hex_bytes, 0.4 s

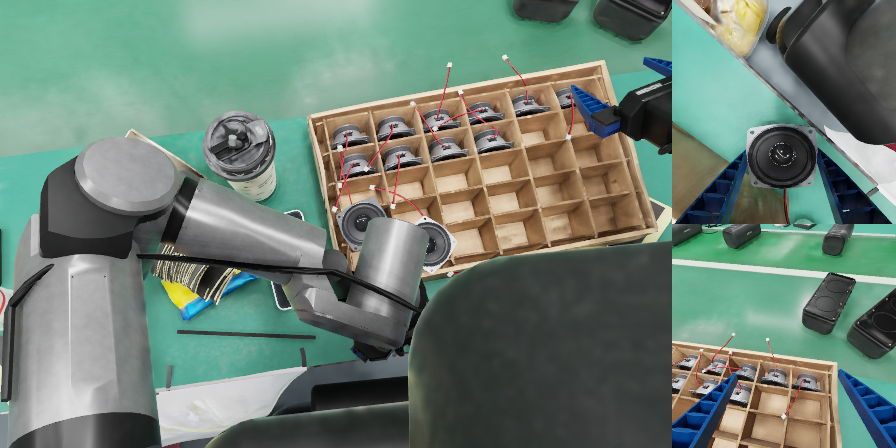R 352 647 341, -30 62 73, 93 1 38, 101. L 78 835 42, 14 98 -11, -61 0 -79, 66. Camera 873, 0 97 23, 100 0 0

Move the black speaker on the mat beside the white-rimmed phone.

8008008008008008000007248ED6DC7E67EF8E680C
